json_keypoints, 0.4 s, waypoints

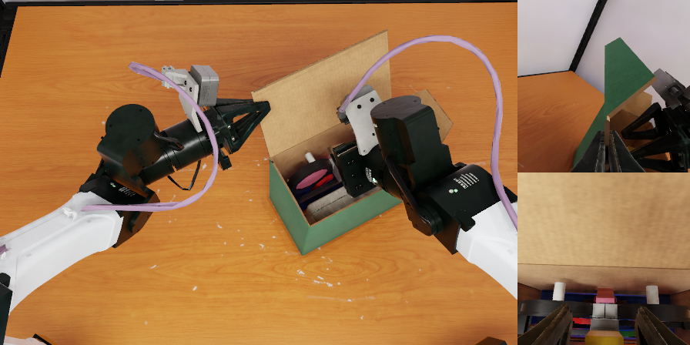R 326 -125 175, 62 34 -70, 47 -88 0, 44. L 350 3 248, 47 -88 0, -78 -42 46, 2. Camera -7 -6 850, 40 2 -92, 0 -100 -2
{"right": {"points": [251.4, -165.4, 258.9, 311.2, -96.4, 174.7, 341.6, -153.2, 174.4]}, "left": {"points": [292.8, 108.5, 247.8, 340.8, -2.0, 252.7, 358.4, 7.5, 242.4]}}

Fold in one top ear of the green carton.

{"right": {"points": [217.5, -144.6, 317.6, 270.6, -88.5, 222.7, 293.4, -131.2, 222.5]}, "left": {"points": [291.7, 106.5, 247.8, 339.8, -3.8, 252.5, 355.5, 4.4, 243.3]}}
